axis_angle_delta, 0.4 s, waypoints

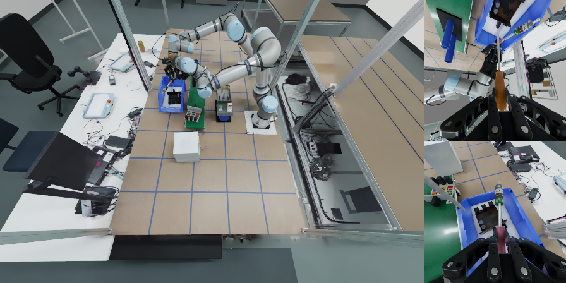R 778 68 165, 16 47 -87, 94 -33 0, 20. L 716 147 397, 49 -77 -41, 85 53 1, 24. Camera 461 1142 1032, -4 -49 -87, -100 0 5

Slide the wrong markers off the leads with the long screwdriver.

right position: 0.0 0.0 0.0; rotation: 0.53 -0.27 0.80 0.3; gripper: 0.0
left position: 3.0 -0.2 -0.2; rotation: 0.00 0.10 1.00 4.1; gripper: 0.0
